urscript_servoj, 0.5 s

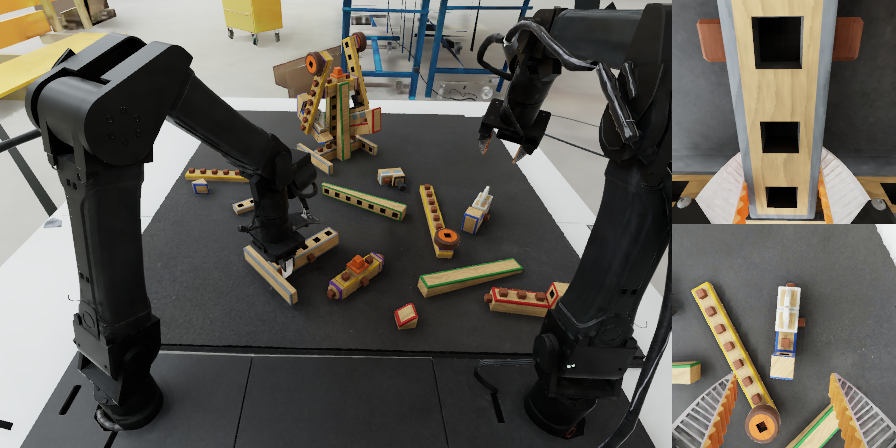R joints 3 104 94 -60 6 26, 420 -310 213, 34 -11 -93, -47 -88 -7, 56. L joints -29 108 60 -41 0 17, 272 122 36, 1 -1 -100, -74 -68 0, 31. Camera -218 11 557, 77 0 -64, 1 -100 1
servoj([0.0535, 1.8180, 1.6436, -1.0528, 0.1116, 0.4510]) # right
rq_move(97) # right
servoj([-0.5143, 1.8770, 1.0462, -0.7166, -0.0067, 0.2891]) # left
rq_move(167) # left

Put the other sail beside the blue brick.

servoj([-0.5152, 1.8890, 1.0432, -0.7091, -0.0097, 0.2924]) # left
rq_move(188) # left
